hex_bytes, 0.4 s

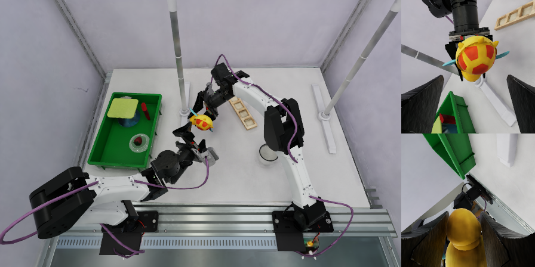R -52 714 478, -82 52 -24, 58 76 -29, 42. L -37 667 387, 58 2 82, 50 78 -38, 85. Camera 847, -3 87 50, 100 4 0

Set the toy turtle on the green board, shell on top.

8067F97F9800800800FFF8017E99287F47F27BA00B
